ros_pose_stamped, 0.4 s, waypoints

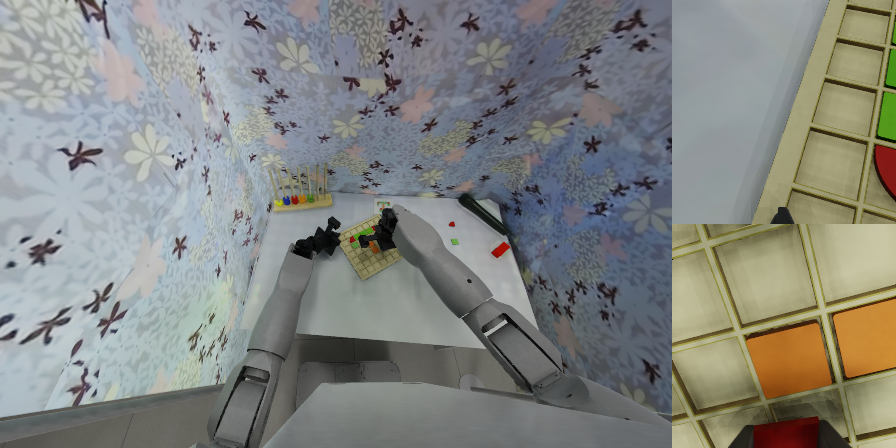R 558 -125 25, 0 0 -100, 97 23 0, 23. L 614 50 19, 60 -59 -55, -71 -71 -1, 0. Base. Camera 162 61 824, 53 0 -85, -1 -100 0
right_pose: {position: {x: 0.5580, y: -0.1250, z: 0.0252}, orientation: {x: -0.620, y: -0.784, z: 0.001, w: 0.000}}
right_gripper: {position: 0.0233}
left_pose: {position: {x: 0.6138, y: 0.0503, z: 0.0193}, orientation: {x: 0.813, y: -0.337, z: 0.441, w: 0.178}}
left_gripper: {position: 0.0000}
base: {forward: 0.0000, left: 0.0000, turn_left: 0.000}

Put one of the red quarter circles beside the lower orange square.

right_pose: {position: {x: 0.5640, y: -0.1187, z: 0.0211}, orientation: {x: -0.591, y: -0.806, z: 0.002, w: 0.000}}
right_gripper: {position: 0.0164}
left_pose: {position: {x: 0.6082, y: 0.0533, z: 0.0086}, orientation: {x: 0.820, y: -0.337, z: 0.429, w: 0.173}}
base: {forward: 0.0000, left: -0.0001, turn_left: 0.000}
